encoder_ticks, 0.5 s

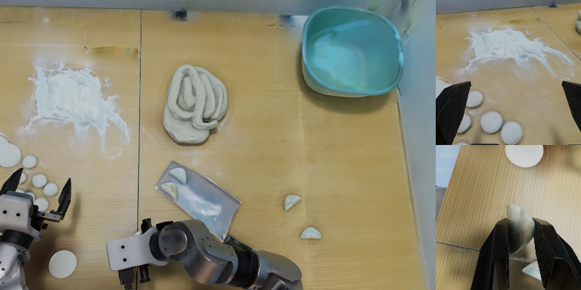R joints -40 -16 53 -25 -1 63 52, 153 87 47, -14 68 -72, 98 18 -3, 18. L joints 2 12 27 -24 -5 32 -38, 297 221 79, 92 -22 -32, -23 -97 1, 82. Camera 168 24 839, 24 -15 -96, -4 -99 15
1591,1863,2651,1761,2039,2763,2645,18,2076,2189,2351,1770,1992,2416,1611,82

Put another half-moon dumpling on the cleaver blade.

1875,1748,2288,1568,2035,2859,2548,15,2076,2189,2351,1770,1992,2416,1611,82
